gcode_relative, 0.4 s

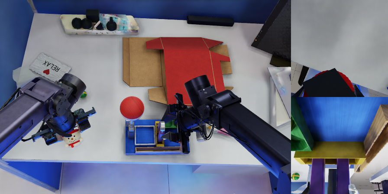R 270 -94 89, -1 57 -82, -100 -2 0, 41. L 252 173 93, -2 -3 -100, 44 -90 1, 51. Camera 6 4 868, 43 -5 -90, -1 -100 5

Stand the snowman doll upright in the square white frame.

T1 G91 G1 X-1.3 Y0.3 Z12.5 A-0.5 B-0.2 C0.0 S23.6
T2 G91 G1 X-43.7 Y-13.3 Z11.4 A2.8 B-5.9 C-0.5 S35.3
